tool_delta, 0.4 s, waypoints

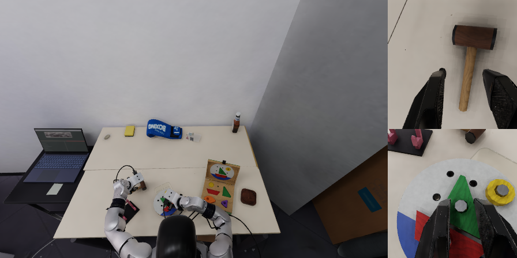R -147 927 336, -74 60 31, 39 1 92, 23. L -351 954 435, 10 90 43, 58 30 -76, 35. Camera 1023, 0 73 69, 100 0 0

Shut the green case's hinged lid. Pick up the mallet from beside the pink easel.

R509500495499501499501 L503497498499501494501
